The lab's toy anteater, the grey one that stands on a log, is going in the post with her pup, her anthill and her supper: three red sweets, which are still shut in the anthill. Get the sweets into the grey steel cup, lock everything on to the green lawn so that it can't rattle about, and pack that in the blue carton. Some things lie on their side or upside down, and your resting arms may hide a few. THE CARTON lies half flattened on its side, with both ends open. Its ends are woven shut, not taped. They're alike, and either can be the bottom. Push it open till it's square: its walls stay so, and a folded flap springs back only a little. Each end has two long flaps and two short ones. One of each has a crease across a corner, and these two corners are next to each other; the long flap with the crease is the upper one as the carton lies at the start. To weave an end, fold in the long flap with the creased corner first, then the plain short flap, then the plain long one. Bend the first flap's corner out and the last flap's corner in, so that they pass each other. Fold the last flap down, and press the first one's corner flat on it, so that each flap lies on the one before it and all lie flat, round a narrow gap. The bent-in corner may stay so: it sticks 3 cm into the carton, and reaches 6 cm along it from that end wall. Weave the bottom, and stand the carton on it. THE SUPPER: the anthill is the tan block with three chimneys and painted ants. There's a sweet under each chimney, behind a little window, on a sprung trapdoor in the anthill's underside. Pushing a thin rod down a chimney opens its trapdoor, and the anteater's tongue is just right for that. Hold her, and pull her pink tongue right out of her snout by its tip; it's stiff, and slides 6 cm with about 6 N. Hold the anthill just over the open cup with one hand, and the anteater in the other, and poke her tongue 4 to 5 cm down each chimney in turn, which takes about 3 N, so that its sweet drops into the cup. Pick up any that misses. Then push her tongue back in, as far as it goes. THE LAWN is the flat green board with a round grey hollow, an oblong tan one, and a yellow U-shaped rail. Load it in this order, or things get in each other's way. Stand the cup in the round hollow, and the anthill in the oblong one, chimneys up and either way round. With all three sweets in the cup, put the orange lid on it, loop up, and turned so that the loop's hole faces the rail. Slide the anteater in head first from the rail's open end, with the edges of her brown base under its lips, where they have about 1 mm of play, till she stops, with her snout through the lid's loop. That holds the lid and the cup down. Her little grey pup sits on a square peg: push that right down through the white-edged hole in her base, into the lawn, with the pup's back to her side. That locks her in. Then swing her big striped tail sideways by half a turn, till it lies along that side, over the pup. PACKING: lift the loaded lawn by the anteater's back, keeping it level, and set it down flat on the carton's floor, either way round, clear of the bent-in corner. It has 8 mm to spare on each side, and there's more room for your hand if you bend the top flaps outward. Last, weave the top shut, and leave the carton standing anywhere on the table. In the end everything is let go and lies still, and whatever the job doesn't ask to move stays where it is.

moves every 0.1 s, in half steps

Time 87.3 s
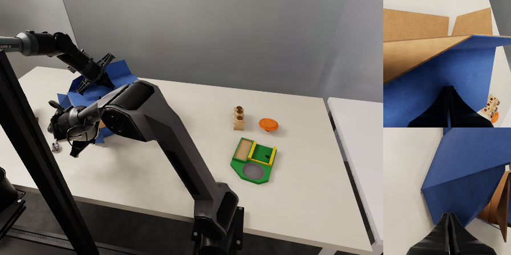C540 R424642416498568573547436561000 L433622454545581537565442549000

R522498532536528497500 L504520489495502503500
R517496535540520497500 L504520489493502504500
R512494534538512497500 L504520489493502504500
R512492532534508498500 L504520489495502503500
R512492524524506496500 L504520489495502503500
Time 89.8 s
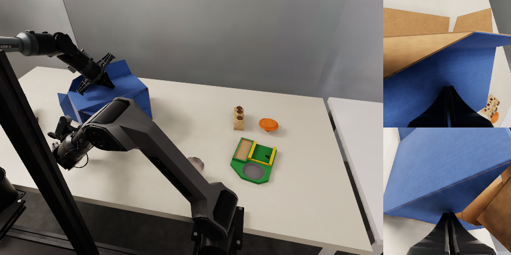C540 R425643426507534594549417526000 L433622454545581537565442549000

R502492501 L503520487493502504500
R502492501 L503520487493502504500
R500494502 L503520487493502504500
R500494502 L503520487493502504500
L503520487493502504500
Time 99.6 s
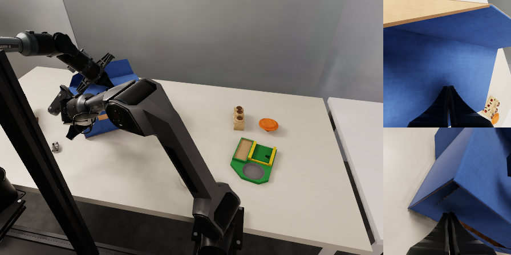C540 R417637428483566573556445563000 L432622454544581538565442548000

L506520484490502502500
L506520484492504502500
L506520484492504502500
R512502481 L505508486492502502500
R520502464 L504498489495502503500
R525500457 L504490491494502501500
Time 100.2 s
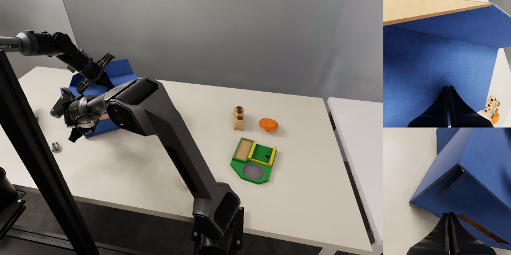C540 R419639426483567573555445563000 L432622454544582537565442549000

R520492454 L504484493
R510488463 L505484497
R504488474 L505476503502500500500
R500490484 L506470507
R501490485 L507464511507498496500
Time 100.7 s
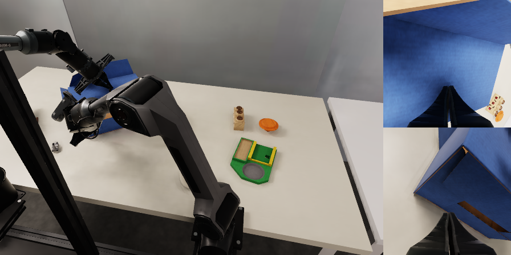C540 R421638423483566573556446563000 L431622452542584533567446551000

R499490486 L507458513509498496500
R499490488 L508454517511498493500
R499490488 L509448519511498493500
R499490486 L510446518513496493500
R499490486 L511448522515496492500
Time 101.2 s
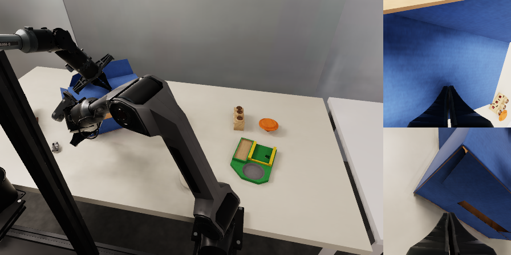C540 R421638423483566573556446563000 L431622450541586530569449552000

R499490486 L512450524516496490500
R499490488 L514448523516498490500
R499490488 L514448523516498490500
R500494490 L514448523516498490500
R502496491 L514450523516498490500
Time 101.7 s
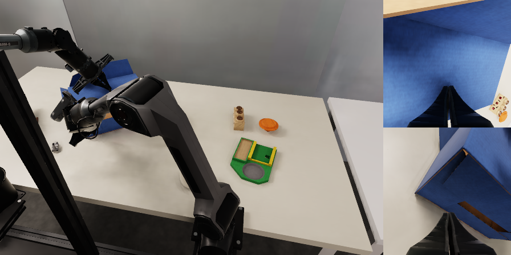C540 R421638422482566573556446563000 L430622451541586531569449552000

R502496491 L516450523516498490500
R502494491 L512456518514498490500
R500494492 L510460516512498491500
R500494492 L510460516512498491500
R501494494 L510460516512498491500
R501496494 L512462516513498493500
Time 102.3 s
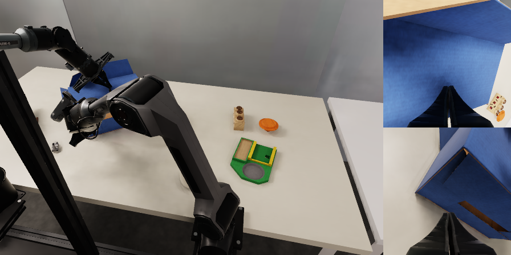C540 R421638422482566573555446563000 L431621451541585532568448551000

R501496494 L512460516513498493500
R502496493 L510460516513498493500
R502496493 L508462517513498493500
R502496493 L508464517513498493500
R501494494 L508464517513498493500
R501494494 L508464517513498493500
R501496494 L508464517513498493500
R501496494 L508464517513498493500
R501496494 L508466515511498493500
R501496496 L507474511509498494500
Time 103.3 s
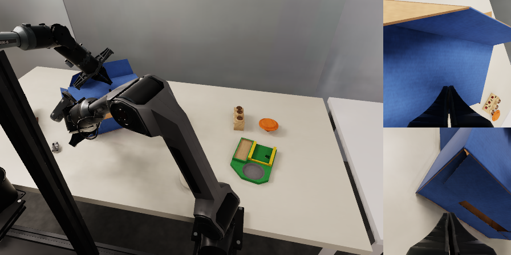C540 R421638421482566573555446563000 L432618453543583535567445550000

R501496496 L503486505
R499498496 L503492503
L502494501
L502496501
L502496501
L502496501
L502496501
L502496501
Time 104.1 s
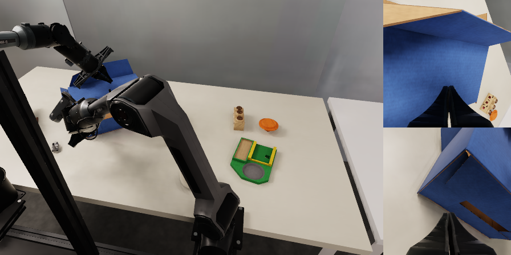C540 R421637421482566573555446563000 L432617453543582536566443549000

L502496501
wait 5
R532500495495500497514 L495486503505508503514
R561502489489500496507 L487478505511516504507
R582504489485498495500 L482470504514524507500
R558504494487498499500 L485480499510520506500
R556506493487498499500 L487482497508520506505
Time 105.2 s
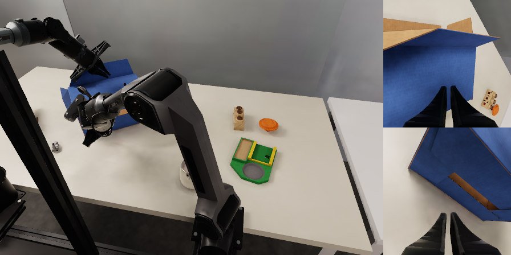C540 R433637419485571569554448566005 L430612455546580539571441537006

R563506487485498499500 L485484497508522508505
R579506485483496498500 L484480500511526510500
R557504490487496499500 L487486497508520506500
R555504491487496499506 L489486496510520506506
R561504489485498499506 L487486499510522506506
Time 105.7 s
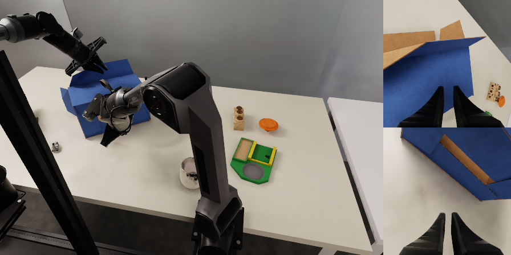C540 R447637416486577562552452571009 L427608457548578539578441522013

R575504486483496498500 L485482499512526507500
R553504491487496499500 L489488498508520506500
R553504489488496501505 L491488498508522506505
R561504489488498501505 L491488498510524508505
R575504488485496499500 L490486500513526509500
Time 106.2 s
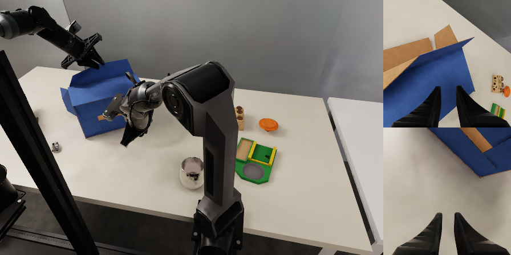C540 R463638413489584553550458576015 L425604458551576539582443504018

R553502491490496500500 L491494498508520506500
R553502491490496500500 L492494500508520506505
R564502491488498501500 L492494500510522506505
R578502490485498497500 L492492502512526507500
R557504488487498499500 L494498499508520506500
